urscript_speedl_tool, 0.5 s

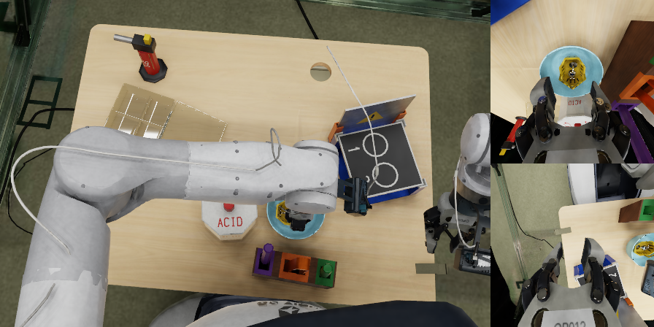R 347 877 115, -9 87 -48, -98 0 18, 36. L 102 963 197, 1 100 0, -8 0 -100, 67. Camera 1030, 0 96 29, 100 0 0

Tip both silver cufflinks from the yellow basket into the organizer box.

speedl(in_tool([0.000, 0.000, 0.000, 0.00, 0.00, 0.00]), a=5) # right
rq_move(181) # right
speedl(in_tool([-0.001, 0.001, 0.031, 0.00, 0.00, 0.00]), a=5) # left
rq_move(118) # left
